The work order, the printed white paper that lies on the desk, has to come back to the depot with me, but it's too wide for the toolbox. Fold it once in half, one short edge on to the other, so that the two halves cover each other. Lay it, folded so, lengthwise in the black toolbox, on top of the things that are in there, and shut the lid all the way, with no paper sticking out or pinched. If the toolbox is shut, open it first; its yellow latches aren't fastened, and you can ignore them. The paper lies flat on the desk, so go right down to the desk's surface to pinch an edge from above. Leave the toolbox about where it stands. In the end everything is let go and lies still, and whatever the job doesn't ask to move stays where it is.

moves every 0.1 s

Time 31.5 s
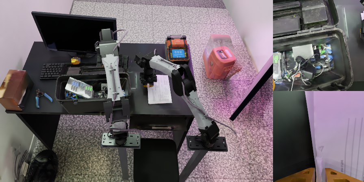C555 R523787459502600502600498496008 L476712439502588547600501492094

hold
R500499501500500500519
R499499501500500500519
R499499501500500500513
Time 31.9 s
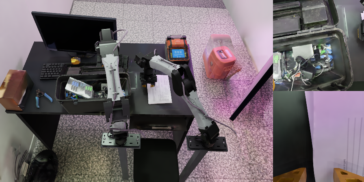C555 R524787459502600502600498496026 L476712439502588547600501492094

hold
R499498501
R498497502
R499482502
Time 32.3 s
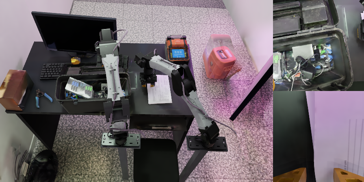C555 R523788460502600502600498496026 L476712439502588547600501492094

R501468501
R500466502
R509467501503501505540
R521468499503501508540
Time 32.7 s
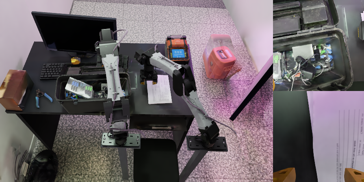C555 R524780459503600501600497496048 L476712439502588547600501492094

R525467496502501509518
R532462499503502512500 L509509504498499500460
R536465498503502513500 L519517508496499500460
R539470493501501513500 L524524510494498500471
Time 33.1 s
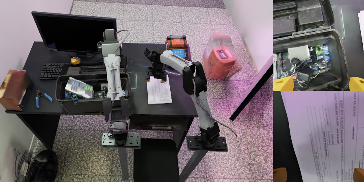C555 R535773458495600504599505491065 L480715441504589546600501491052

R539472492501500514500 L525529511493495500489
R537474491501500514500 L525532512492494500495
R537474491501499515500 L526533512492493501500
R523479492501498512500 L516523509494494501500
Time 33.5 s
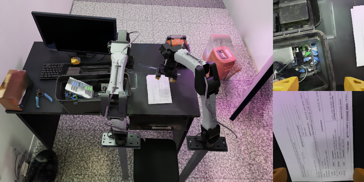C555 R548767456485599505598515487065 L490724444504592540600499492045

R523479492502498512500 L517523509494493501500
R526479491502498513500 L520525510495494501500
R534476490502500514500 L527532512493495501500
R525478494504499512500 L518525508494495501500
